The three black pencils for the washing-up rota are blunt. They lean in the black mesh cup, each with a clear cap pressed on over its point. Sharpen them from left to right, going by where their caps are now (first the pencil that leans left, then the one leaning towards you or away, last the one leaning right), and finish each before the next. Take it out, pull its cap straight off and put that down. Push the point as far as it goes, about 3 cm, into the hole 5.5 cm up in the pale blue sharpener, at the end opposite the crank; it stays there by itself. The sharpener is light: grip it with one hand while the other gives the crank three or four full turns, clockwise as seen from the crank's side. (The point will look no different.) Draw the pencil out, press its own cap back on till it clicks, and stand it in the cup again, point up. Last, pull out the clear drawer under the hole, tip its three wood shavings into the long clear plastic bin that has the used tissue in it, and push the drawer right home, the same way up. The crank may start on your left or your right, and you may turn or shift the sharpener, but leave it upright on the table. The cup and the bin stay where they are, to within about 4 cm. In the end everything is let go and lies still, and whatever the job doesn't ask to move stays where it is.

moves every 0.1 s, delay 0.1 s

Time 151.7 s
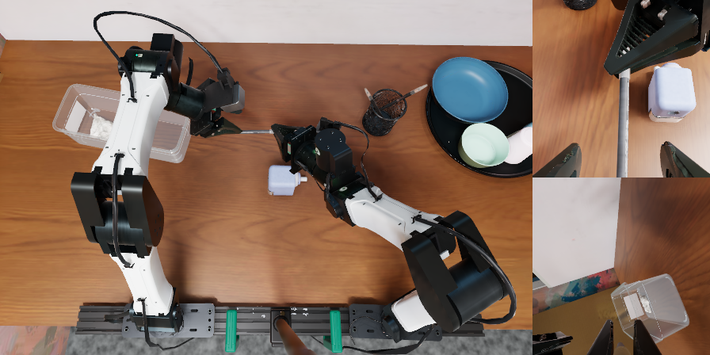C571 R502685343438530573509595469010 L485677341575566501501500400043

R500498501 L499505500
R500498501 L499505499
R500498501 L500505500
R500498501 L499505500
R500498501 L499504500
R500498501 L499504499
R500498501 L508514500499501500495
R500498501 L514522500499501500495
R500498501 L514521498
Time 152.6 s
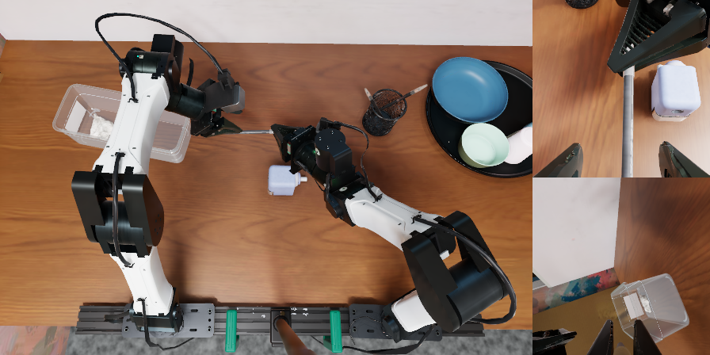C571 R502685343438530573509595469010 L485680342575566502500503400039

R500498501 L515520495496500500500
R500498501 L512518497497500500500
L511517497497500500500
R500498501 L509514497
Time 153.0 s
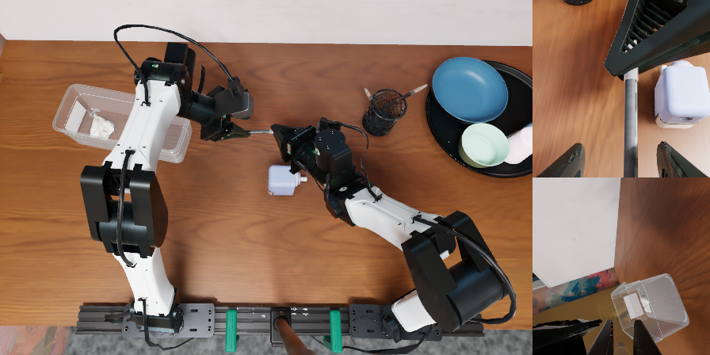C571 R502685343438530573509595469010 L489685342575566501500501400039

L508514497497500500493
L507513497497500500493
R500498501 L506513497
L506513497
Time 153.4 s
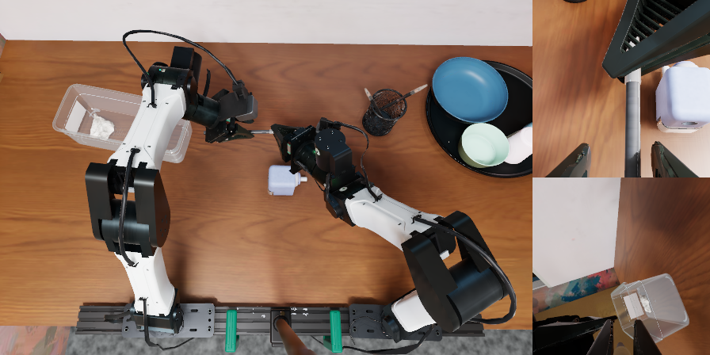C571 R502685343438530573509595469010 L491688342575566500500500400033

L506512497
L506510497
L505508496
L503506497
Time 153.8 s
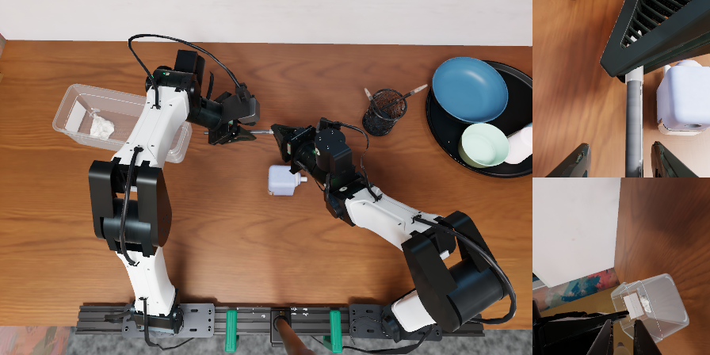C571 R502685343438530573509595469010 L492690342575566500500500400033

L503505497499501500500
L502504498501502500500
L502504497
L502504497
L503504497
L503503498
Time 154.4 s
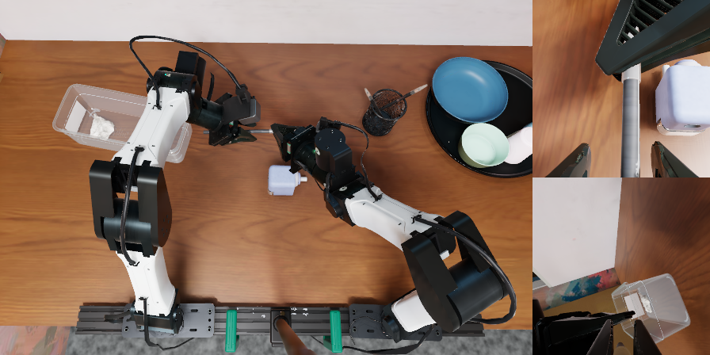C571 R502684343438530573509595469010 L492691341575566500500499400033

L502503498
L502503498
L503503498
L503503498
L502503498
L502503498
L503503498
L503503498
L502503498
L502503498
L503503498
L503503498
L503503498
L502503498
L502503498
L502503498
L502503498
L502503498
L502502498
L501501499
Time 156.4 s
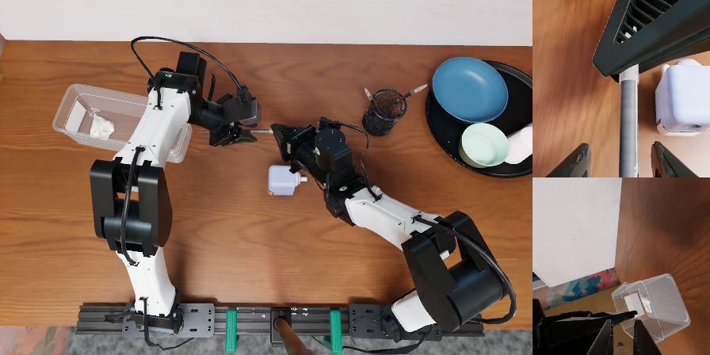C571 R502684343438530573509595469010 L493691341575566499499500400033

hold
hold
hold
L500500500500500500467
L500500500500500500467
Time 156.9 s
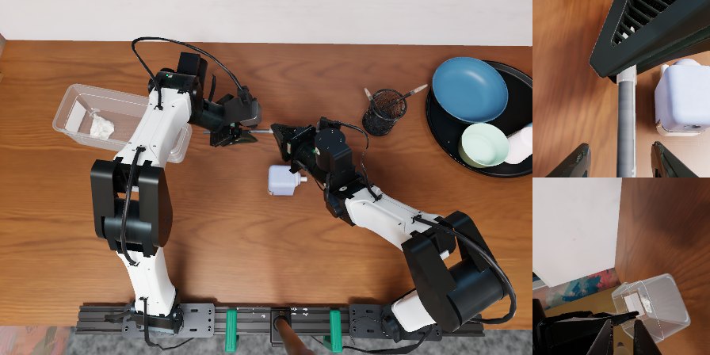C571 R502684343438530573509595469010 L493691341575566499499500400010

L500500500500500500490
L500500500500500500493
L500500500500500500493
L500500500500500500493
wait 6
R512492499501499501491 L494500500499499501493
R525483498503499502491 L489500500498499501493
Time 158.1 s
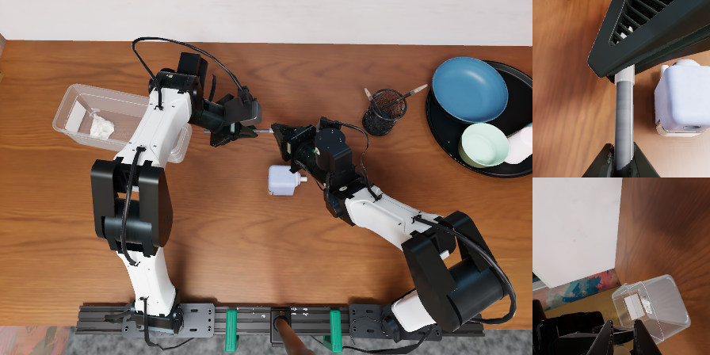C571 R503684343438530573509595469010 L493691341575566499499500400008

R533483496503499502491 L488495503500499499493
R536484496504499502491 L489490507503500498493
R530488491507496497491 L490492507503500499493
R525495486509492492491 L489495506
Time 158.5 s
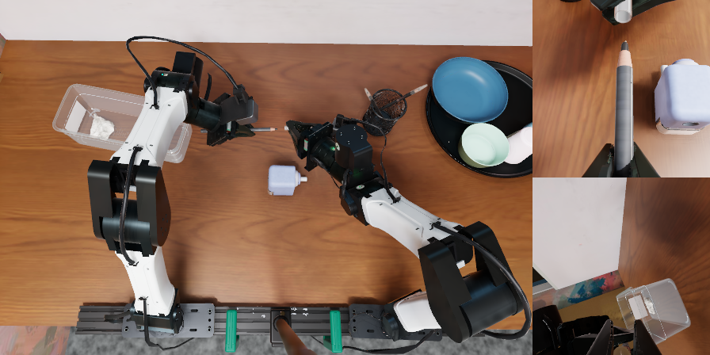C571 R513679344438526574507596472010 L491691341576565499498500400008

R508509475511486484491 L490493507
R494517469513481478491 L492491507503499500493
R487518467517479474491 L494491507503499500493
R486515468520479473491 L495491506
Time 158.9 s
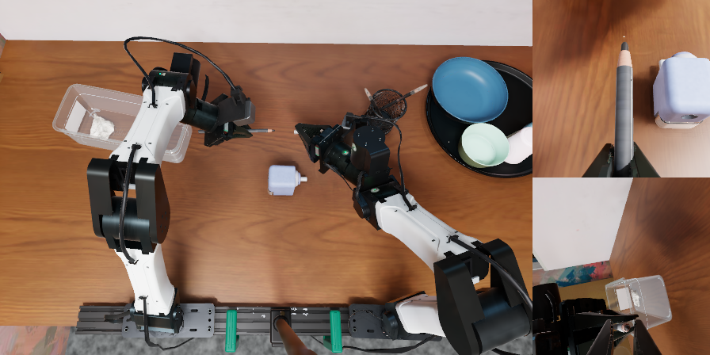C571 R515680339433529568526595485010 L490691341576565498498500400008

R485515468521478472491 L484498492504499502493
R486516468521478472491 L473505478505498504493
R488516470522479471491 L465512467505498505493
R489516471522480471491 L464509468507499505493
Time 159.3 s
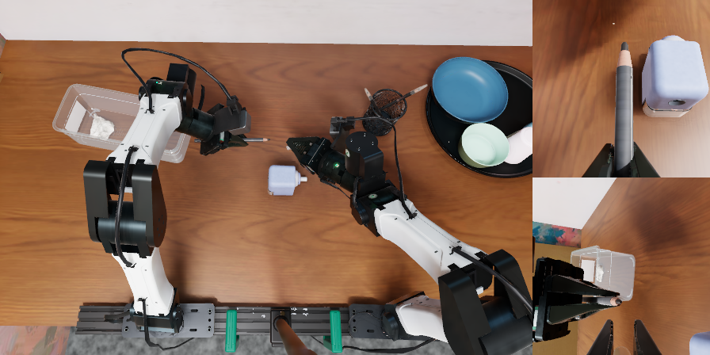C571 R510682331427536559551585511010 L484697334574567497499497400008

R488510474524481472491 L470511472508500504493
R488503479526481472491 L476517475507500504493
R489504479525481472491 L492524482503501503493
R489504480525481472491 L505528488499500502493
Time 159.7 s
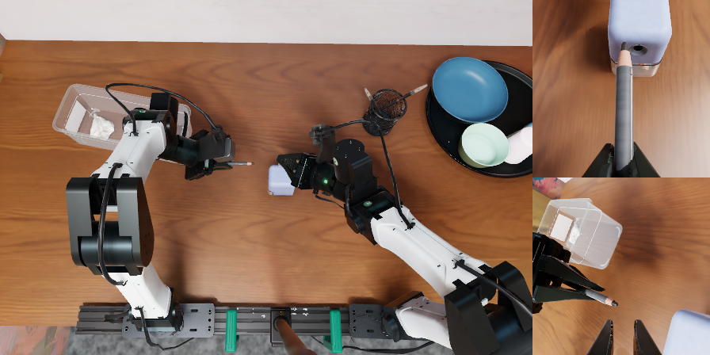C571 R505685322426545550566564539010 L477706324572569499499500400008

R489511478525481473491 L513525495
R490520474524481472491 L517524495497499501493
R488540470521481471491 L511515495495498501493
R488558465519482470491 L504506497495497501493
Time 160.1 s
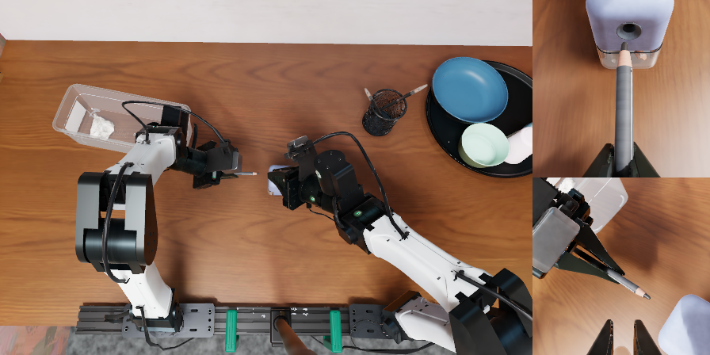C571 R498689314428553545567535566010 L482714323571570499497501400008

R489569463517484471491 L500500500498498500493
R492572463515486472491 L499499501500500500493
R499563472512491477491
R505555482509495482491
